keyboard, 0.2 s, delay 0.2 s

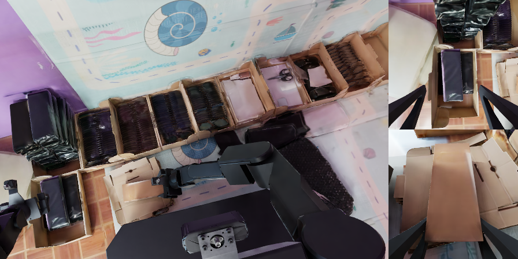R -140 1133 193, -70 70 -12, -17 0 99, 66. L -539 963 118, -13 87 48, 96 -1 27, 86. Camera 1182, 0 93 36, 100 0 0

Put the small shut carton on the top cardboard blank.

R> r3 z34 L> d2 r8 w19 k1
